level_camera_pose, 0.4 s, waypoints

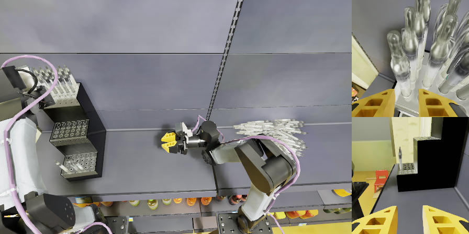R -30 619 357, -100 0 -7, -7 2 100, 20. L -460 439 435, -40 51 76, 88 0 47, 19. Camera 805, 2 78 62, 100 -3 0
R493655339400500493493502600020 L385610359460551576588500547019

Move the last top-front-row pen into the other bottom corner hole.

L383611361459551576588499548019
